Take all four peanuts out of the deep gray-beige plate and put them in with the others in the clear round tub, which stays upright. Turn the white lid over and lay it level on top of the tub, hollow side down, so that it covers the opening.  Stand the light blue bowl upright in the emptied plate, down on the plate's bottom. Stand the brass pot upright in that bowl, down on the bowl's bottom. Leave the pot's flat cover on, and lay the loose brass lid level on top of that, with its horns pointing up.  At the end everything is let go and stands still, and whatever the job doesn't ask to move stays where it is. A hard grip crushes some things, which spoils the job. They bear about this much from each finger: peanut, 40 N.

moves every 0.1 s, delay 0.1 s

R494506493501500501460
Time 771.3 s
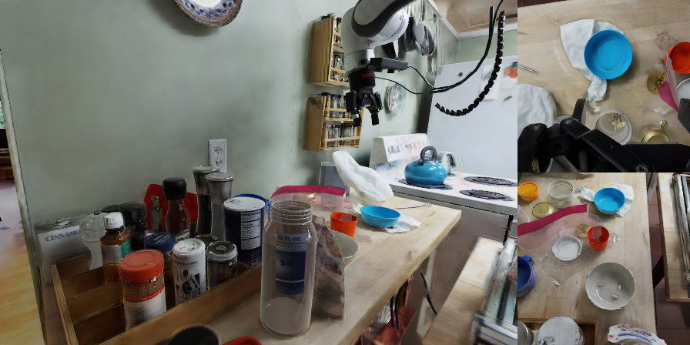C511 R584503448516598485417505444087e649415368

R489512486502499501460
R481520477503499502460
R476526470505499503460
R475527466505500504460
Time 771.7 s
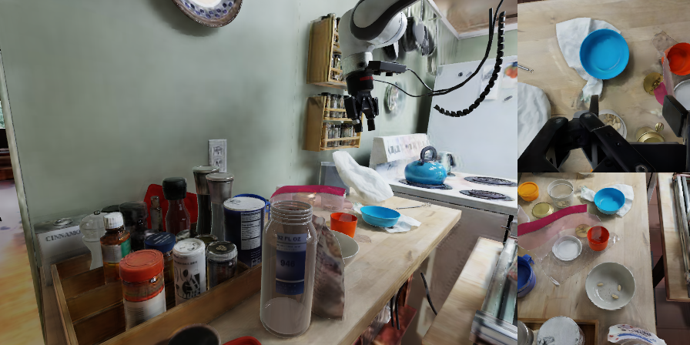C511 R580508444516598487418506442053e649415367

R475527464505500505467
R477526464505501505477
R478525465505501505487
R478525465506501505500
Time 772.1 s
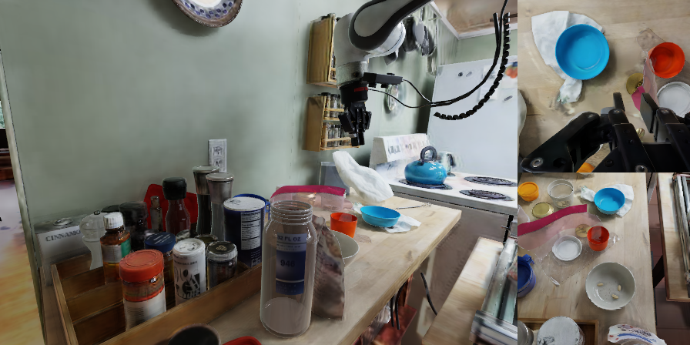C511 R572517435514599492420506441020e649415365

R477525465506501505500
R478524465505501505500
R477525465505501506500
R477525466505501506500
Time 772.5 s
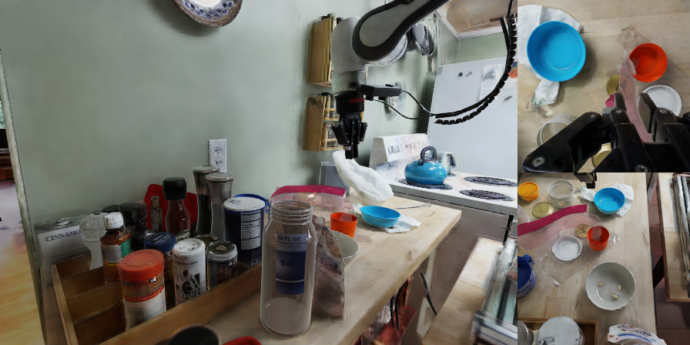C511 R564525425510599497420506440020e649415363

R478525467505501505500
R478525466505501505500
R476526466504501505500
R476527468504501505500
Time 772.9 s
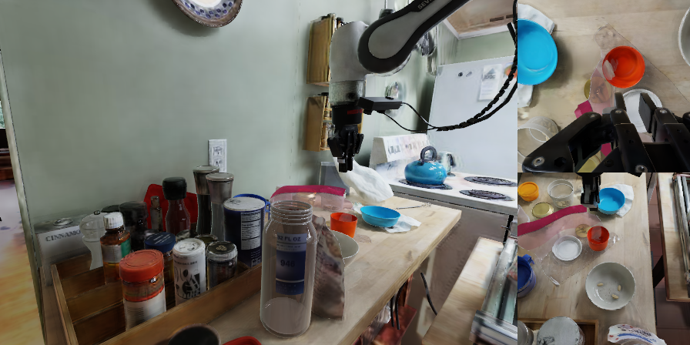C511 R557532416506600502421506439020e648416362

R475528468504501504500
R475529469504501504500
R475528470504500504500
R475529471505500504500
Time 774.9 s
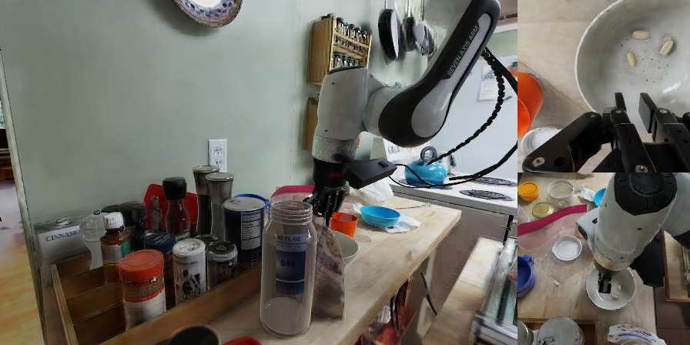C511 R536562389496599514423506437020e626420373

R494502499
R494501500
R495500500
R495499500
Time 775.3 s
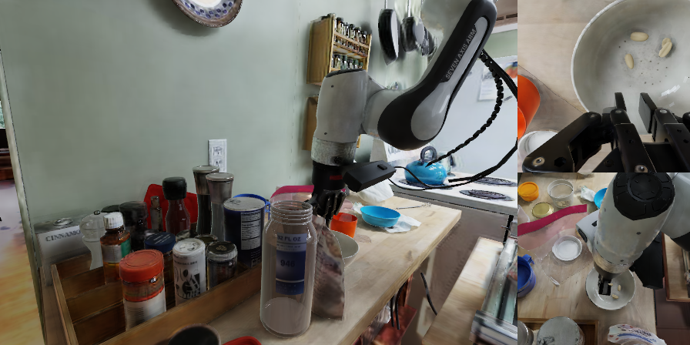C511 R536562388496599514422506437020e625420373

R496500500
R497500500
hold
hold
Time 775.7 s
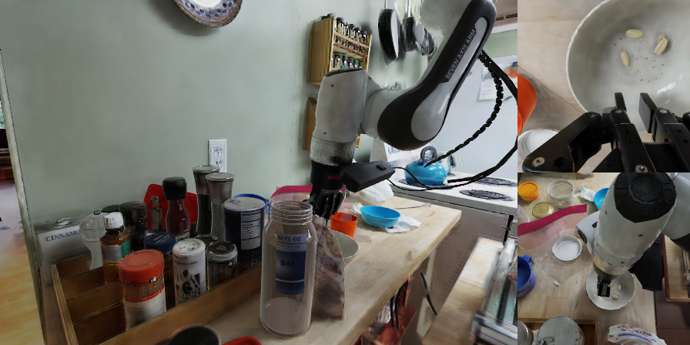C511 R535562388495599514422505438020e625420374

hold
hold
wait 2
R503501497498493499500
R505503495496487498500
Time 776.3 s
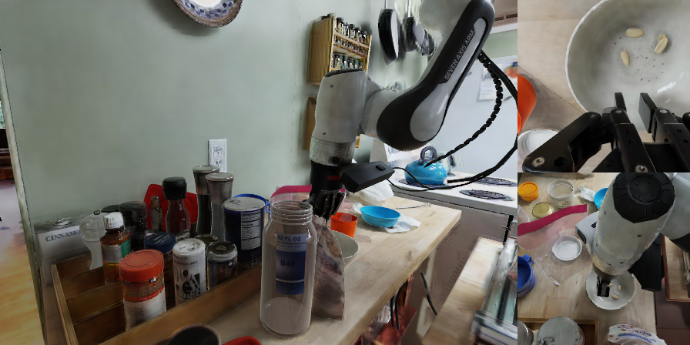C511 R535562388495599514422505437020e624421374

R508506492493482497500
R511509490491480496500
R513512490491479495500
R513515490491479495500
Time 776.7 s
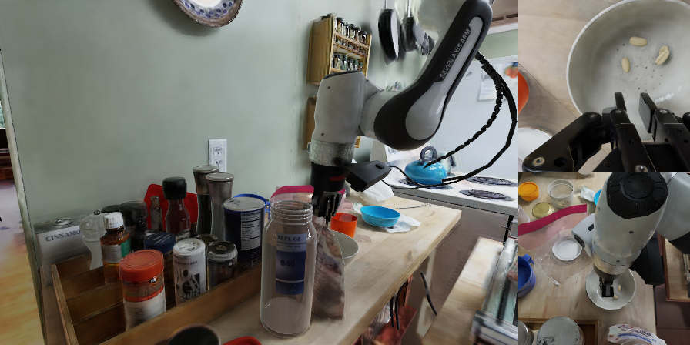C511 R536564386497600508435504424020e623421375

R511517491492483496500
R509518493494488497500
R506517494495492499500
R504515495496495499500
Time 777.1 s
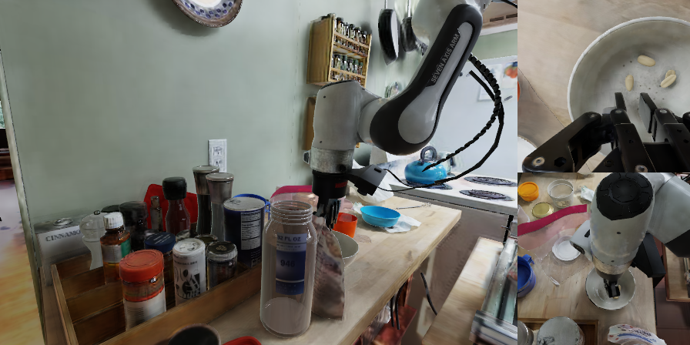C511 R538569384500600503445502416020e621422377

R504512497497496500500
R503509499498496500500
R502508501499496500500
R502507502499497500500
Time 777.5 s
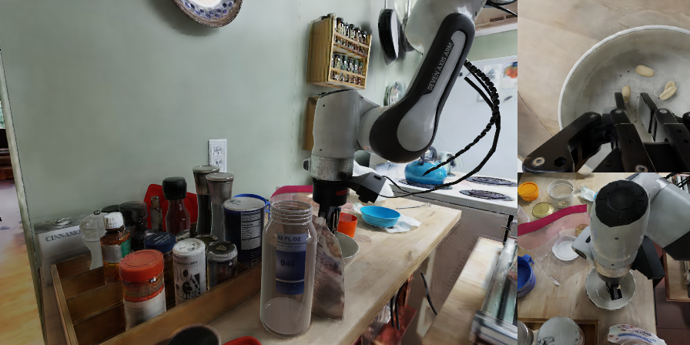C511 R538573383500600501447501415020e619424379

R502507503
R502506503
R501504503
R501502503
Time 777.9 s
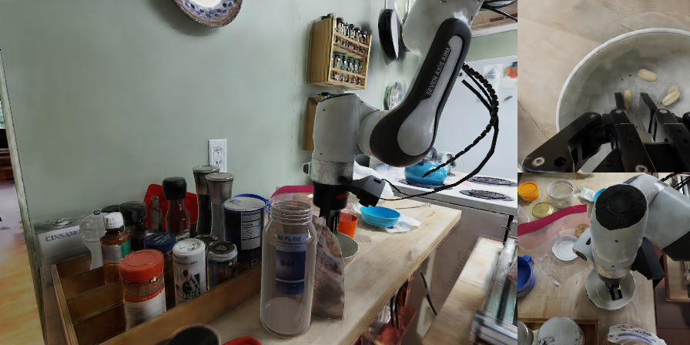C511 R539575383500600500448500415020e617424380

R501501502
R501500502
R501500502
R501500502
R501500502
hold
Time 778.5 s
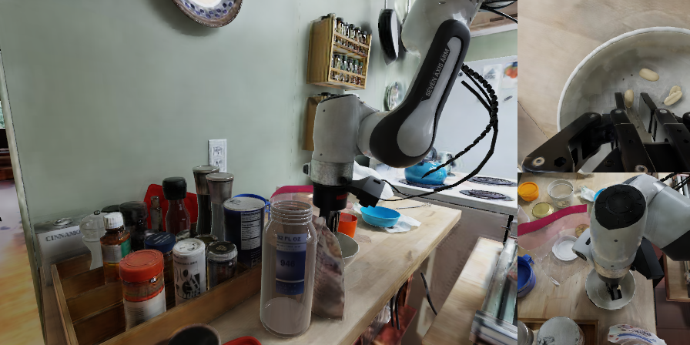C511 R539575384500600500448500415020e617424380

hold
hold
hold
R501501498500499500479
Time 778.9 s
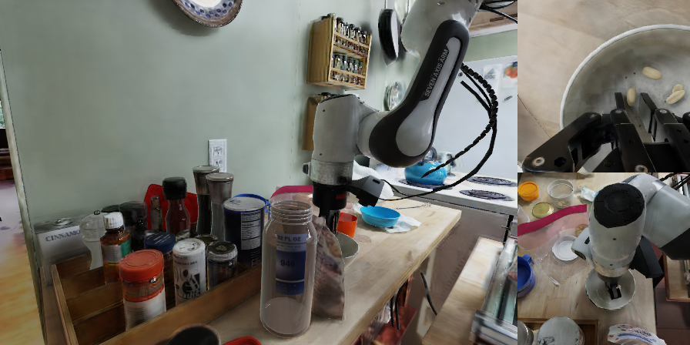C511 R539575384500600500448500414020e617424380

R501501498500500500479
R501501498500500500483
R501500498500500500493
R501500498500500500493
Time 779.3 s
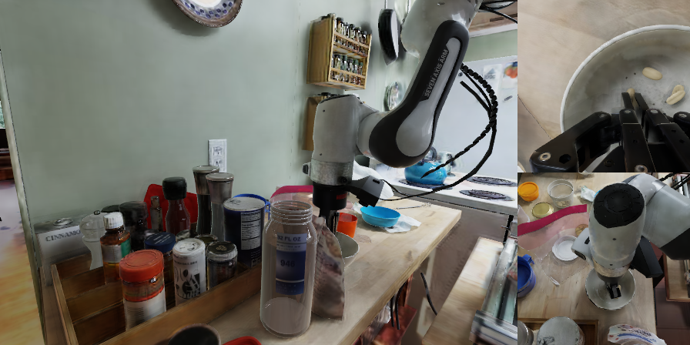C511 R539575384500600500449500414007e618424380

R501500499500500500493
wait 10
R501486500
R501472500
R503451504
R505434510
R511428522
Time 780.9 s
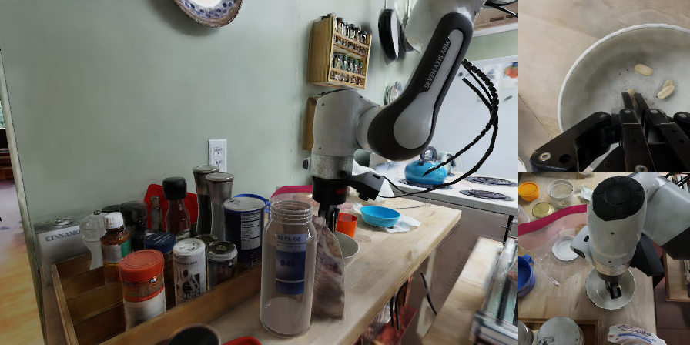C511 R538568384499600498448498414007e623422377

R515428532
R518441538
R519454540
R519464540
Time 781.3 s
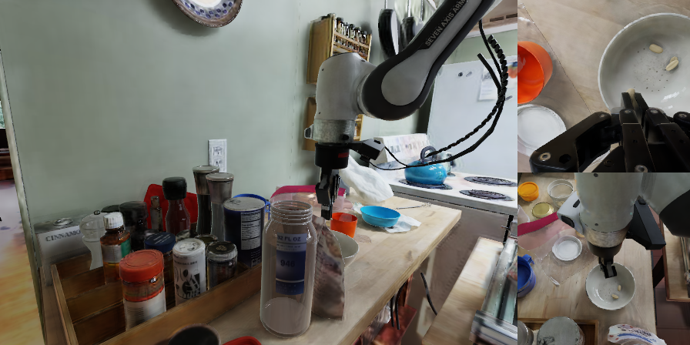C511 R541551395499600501449501414007e634417368

R515475528
R514480528
R514481530
R515481535
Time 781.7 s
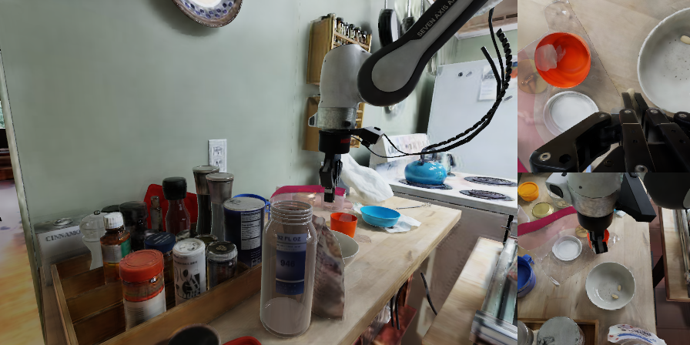C511 R545547405500600502449501414007e638417366

R512482528
R511483530
R510483532
R511483537
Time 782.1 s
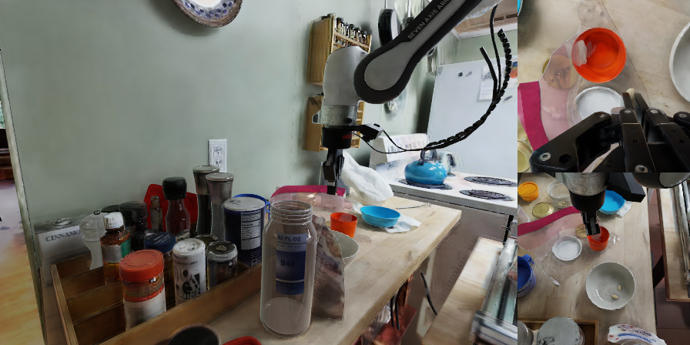C511 R550545416500600502448502414007e639416367

R508484530
R508486532
R508487534
R510489540
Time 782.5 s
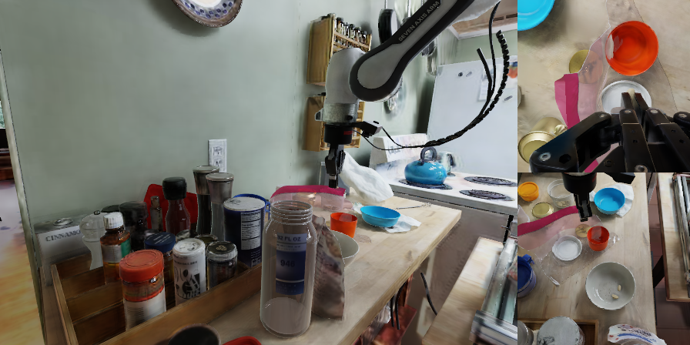C511 R554543426499600502448501415007e640416369

R507491533
R507493536
R507495538498499498493
R508496543498499498493
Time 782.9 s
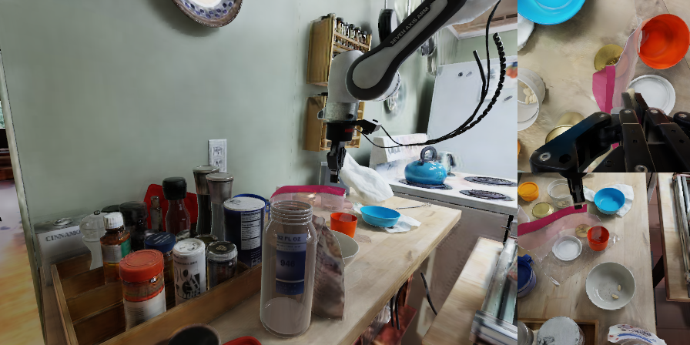C511 R558542437499600502448501415007e639417372

R506496535
R506498537498499499493
R507500539498498499493
R509501545
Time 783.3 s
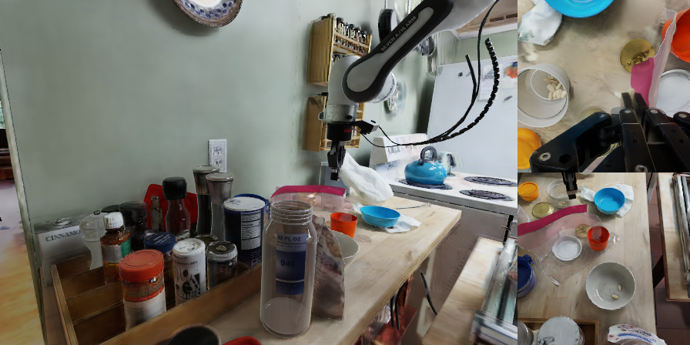C511 R561543447499600501448501415007e638417377

R506500537
R505504538
R505507539
R506510544
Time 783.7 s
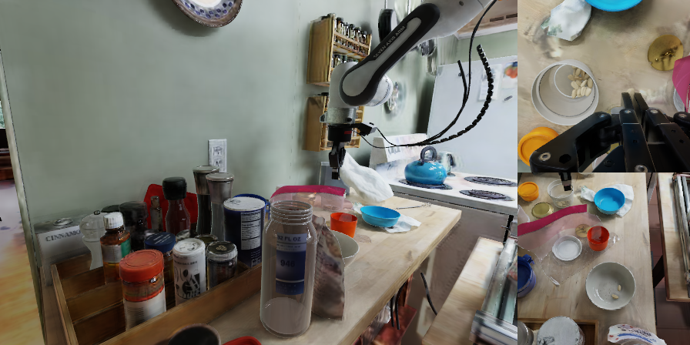C511 R565545457499600501448500415007e636419382

R504508537
R503515537
R502521536
R500522534
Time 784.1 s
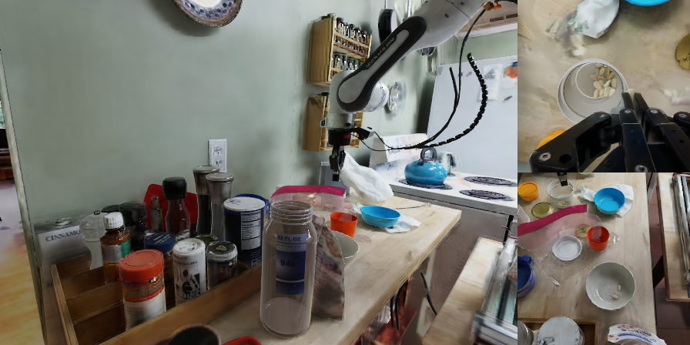C511 R569550467500600500448500415007e633421389

R500530530
R498532525
R497528519
R495525515
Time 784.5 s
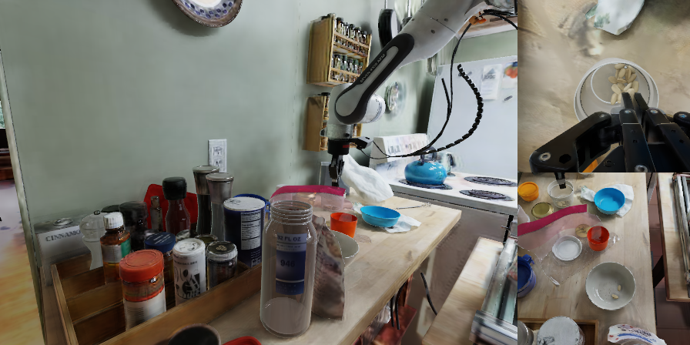C511 R571559472500600499448499415007e630425396

R495521512
R495517511
R495514510
R495511510
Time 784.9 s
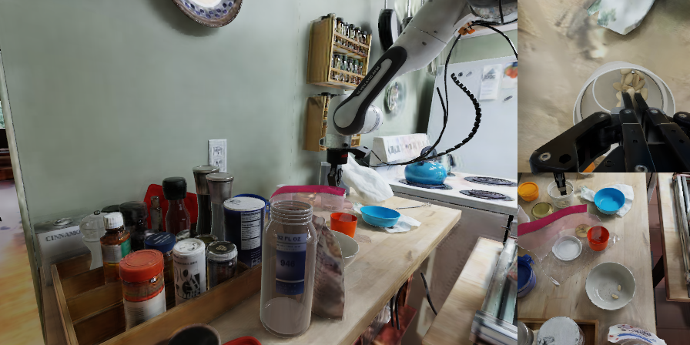C511 R570566473500600499448499414007e628427401

R496509510
R496507510
R496507510
R496507510
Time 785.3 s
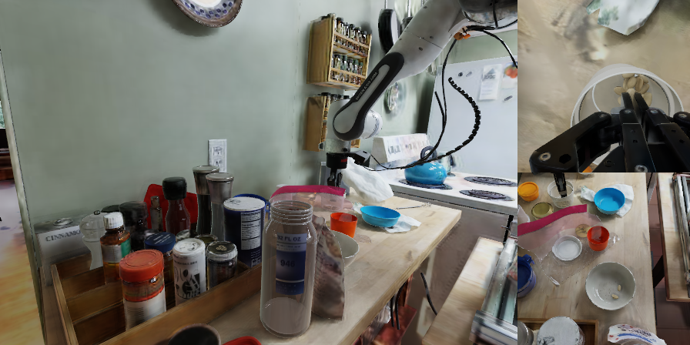C511 R570570473499600499449499414007e627429403

R496506509
R496503509
R496500509
R496498509
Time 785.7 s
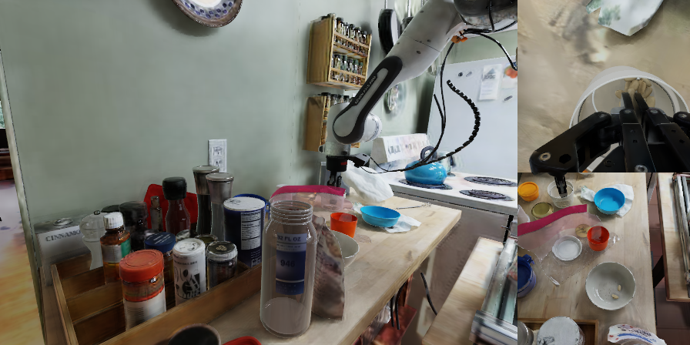C511 R570572473499600499449499414007e626430404

R496497509
R496497508
R497499504
R498500501
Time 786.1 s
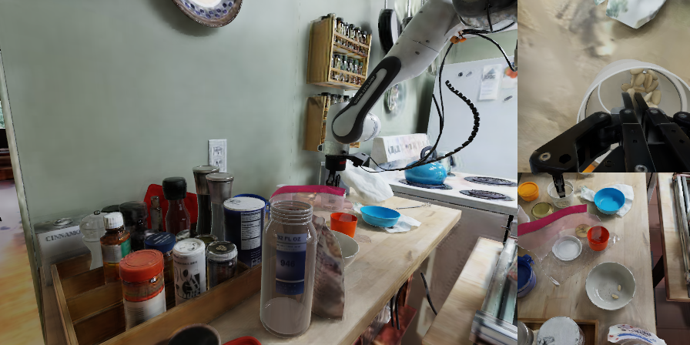C511 R569571475499600500449500414007e626430405

hold
R501500498
R502500498
R502499499
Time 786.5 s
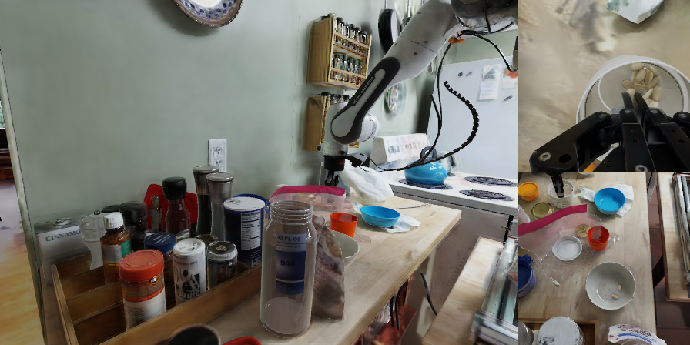C511 R569572475499600500449500414007e625431405

R502499499
R501499499
hold
hold
hold
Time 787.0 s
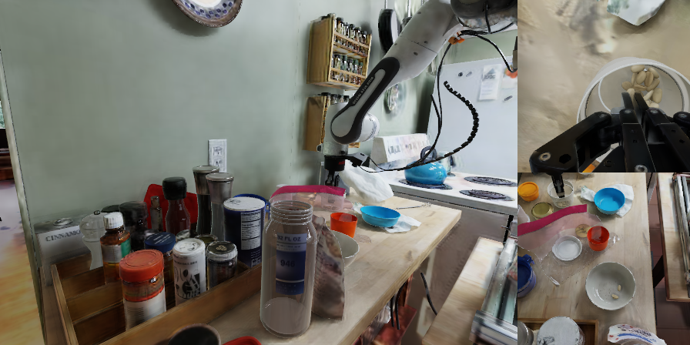C511 R569572475500600500449500414007e625431405

R500499499500500500514
R500499499500500500512
R500499499500500500512
hold
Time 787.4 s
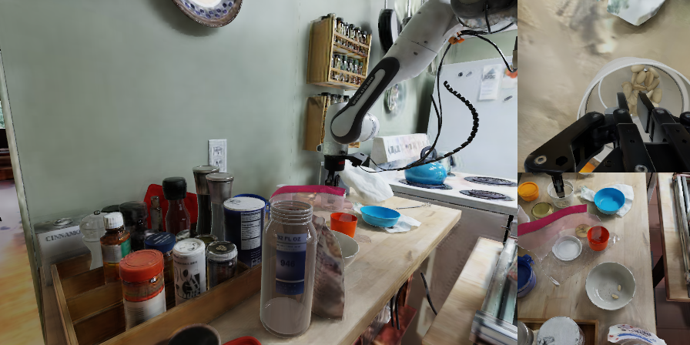C511 R569572475500600500449500414019e625431405

hold
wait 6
R500487499
R500476499
R500455499
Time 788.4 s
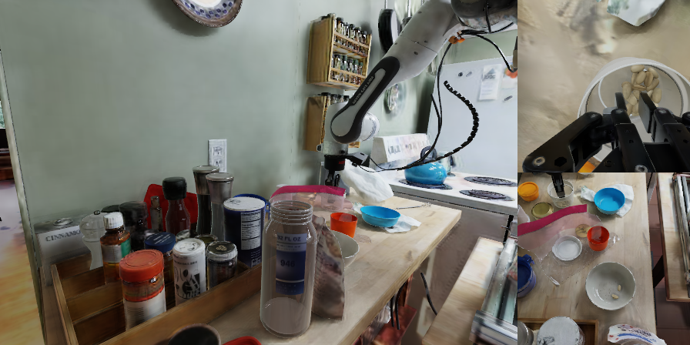C511 R569570475500600500449500414019e626429403

R499439498
R498441492500498501500
R496449486499497501500
R493463473498492502500
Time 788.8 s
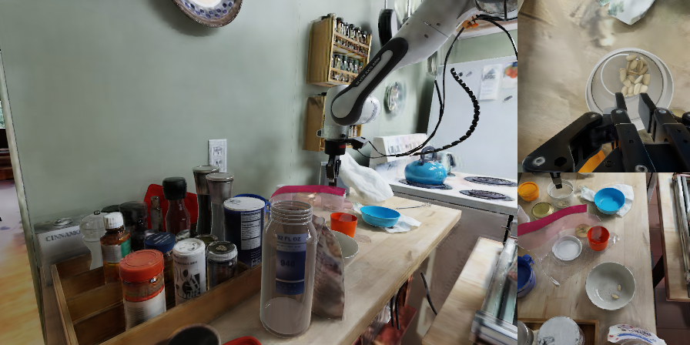C511 R569553475502600501450502413019e630425396

R490474463497488502500
R492486466497489503500
R491491461497487503500
R491493457496485503500
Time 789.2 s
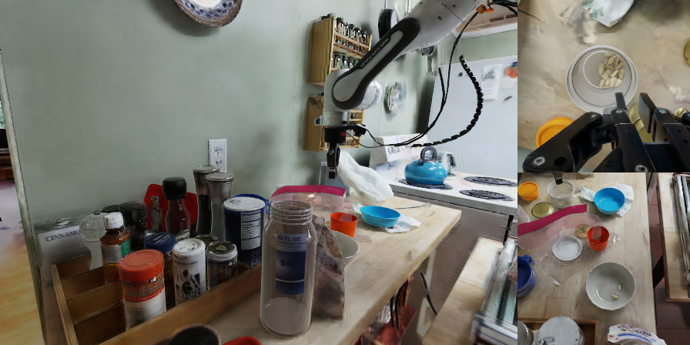C511 R566546467502600500459501409019e633421389

R489493452496483503500
R488493448496481502500
R487494447497481502500
R488495448497481503500
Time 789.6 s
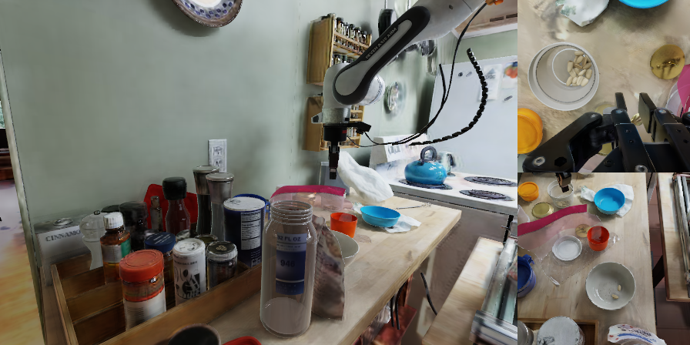C511 R562544454502600497475498403019e634419383

R488497448497481503500
R489498449496481503500
R489499450496481502500
R489500450496481502500
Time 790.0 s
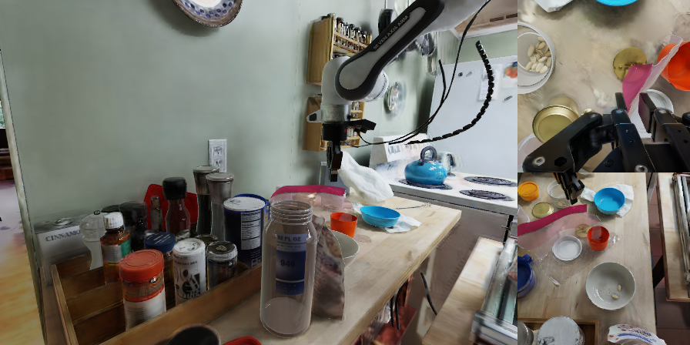C511 R557543439503600495493495400019e636418377

R488500450496481502500
R488500451496481502500
R488500450496481502500
R487501450496481502500
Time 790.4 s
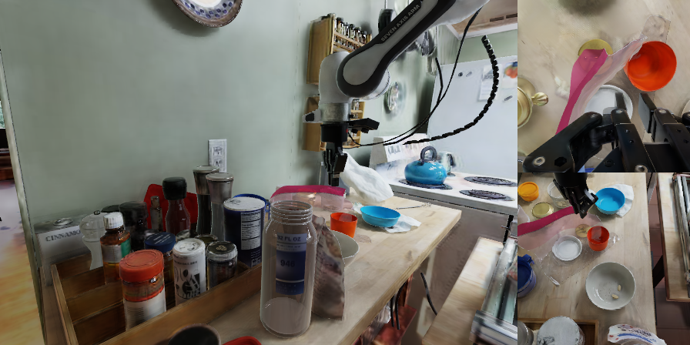C511 R553543425505600493511493401019e637417373

R487501451496482502500
R487502451496482502500
R487503451496481502500
R487504452496481502500
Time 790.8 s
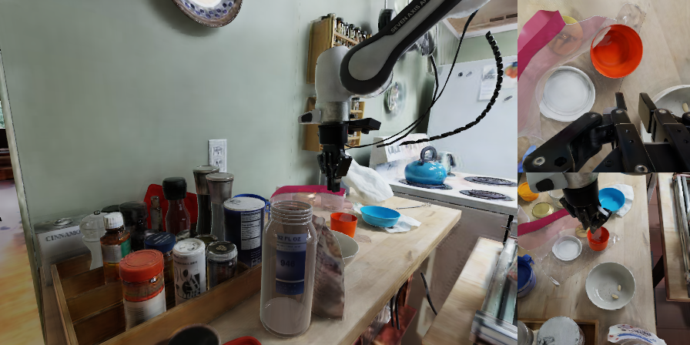C511 R549544411507599492529491405019e637417370

R487506452496481502500
R487508452496482501500
R487509452496482501500
R486514452495482501500
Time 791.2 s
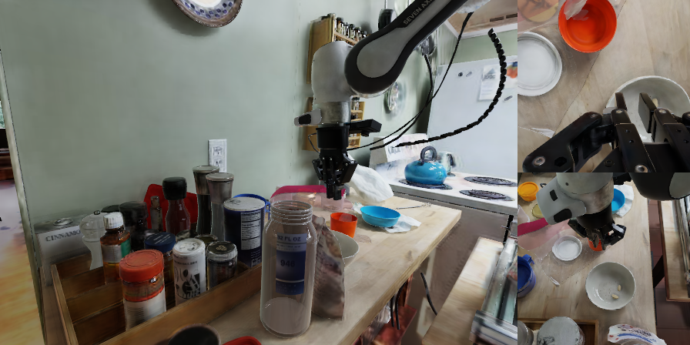C511 R546545397509599493545489411019e636417368

R485519453495482501500
R484522455495483500500
R485519467496487501500
R484522475496489502500
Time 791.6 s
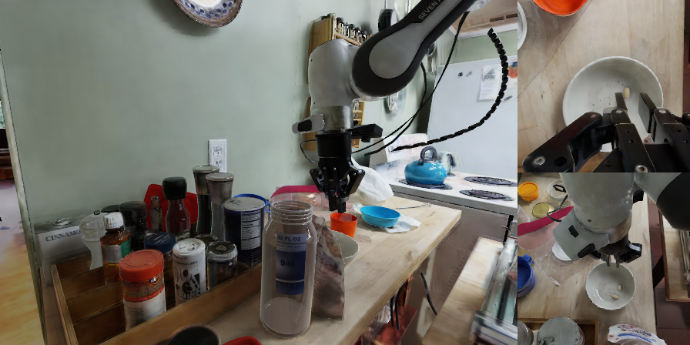C511 R544549383513599492558485420019e633417368

R483523483497490503500
R483525486497491503500
R484521489497493502500
R485520492498495502500
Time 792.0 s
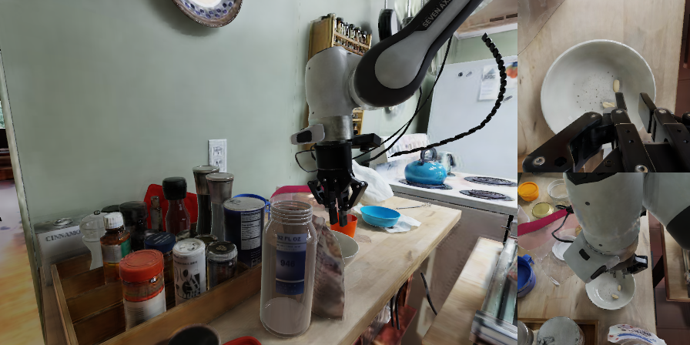C511 R543554378514599491564484425019e630419370

R486518495498496503500
R486517496498497503500
R487517496498498503500
R488516496498498503500
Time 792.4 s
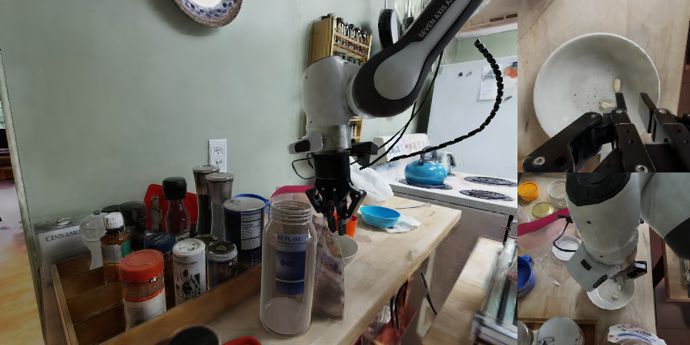C511 R542558377515598491566483426019e626420372

R488515496499499503500
R488515496499499503500
R488513497499499503500
R488510497499500503500
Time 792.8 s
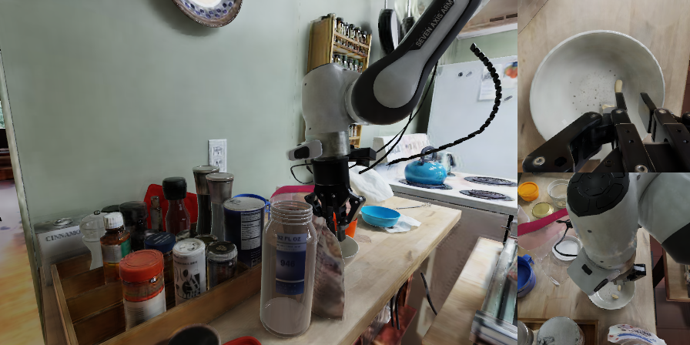C511 R542561377515598491567483428019e624420373

R489507497499500503500
R489505498499501503500
R489505498499501504500
R489505498499501504500
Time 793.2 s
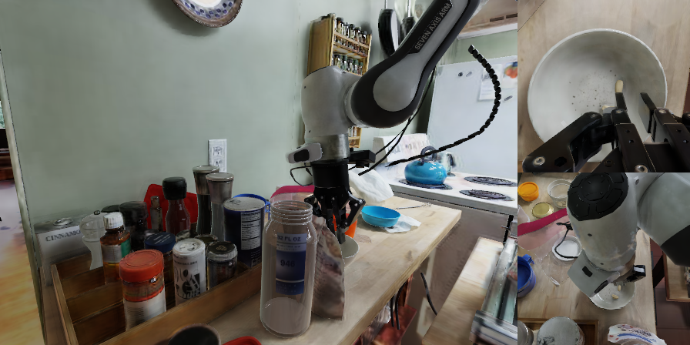C511 R542561377514599491567484428019e623421374

R491504498
R495504498
R497502498
R498500499
